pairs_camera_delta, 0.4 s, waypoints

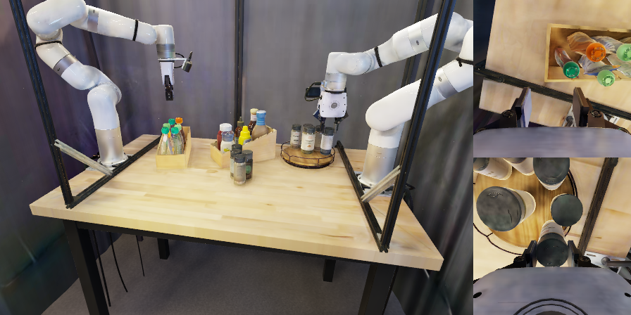R 384 -116 1158, 0 92 39, 100 0 1, 43. L -310 -281 1290, 0 92 39, 14 38 -91, 49. Camera 502, 0 -92 -39

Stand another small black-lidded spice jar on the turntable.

R: position x=-2 y=+19 z=+10 rotation rx=-0.4 ry=-0.3 rz=-0.7 grip=+13 | L: position x=+0 y=+0 z=+0 rotation rx=+0.1 ry=+0.0 rz=+0.0 grip=+1
